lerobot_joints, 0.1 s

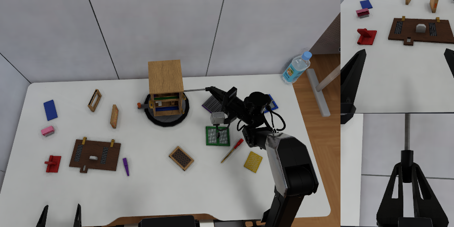R joints 5 117 -59 -49 35 -91, 499 -184 150, 74 65 -15, 17 2 98, 14. L joints 2 1 -4 8 -1 1, 120 329 101, 99 2 -15, 1 -100 -4, 97. Camera 72 -12 879, 42 -1 -91, -5 -100 -1
{"right_j1.pos": 5.5, "right_j2.pos": 117.3, "right_j3.pos": -59.4, "right_j4.pos": -48.6, "right_j5.pos": 35.4, "right_j6.pos": -90.9, "right_grip.pos": 14, "left_j1.pos": 1.8, "left_j2.pos": 1.4, "left_j3.pos": -3.8, "left_j4.pos": 8.4, "left_j5.pos": -1.3, "left_j6.pos": 1.5, "left_grip.pos": 100}

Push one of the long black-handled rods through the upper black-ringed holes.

{"right_j1.pos": 6.5, "right_j2.pos": 117.6, "right_j3.pos": -59.9, "right_j4.pos": -48.1, "right_j5.pos": 34.7, "right_j6.pos": -90.3, "right_grip.pos": 0, "left_j1.pos": 1.8, "left_j2.pos": 1.4, "left_j3.pos": -3.8, "left_j4.pos": 8.4, "left_j5.pos": -1.3, "left_j6.pos": 1.5, "left_grip.pos": 100}
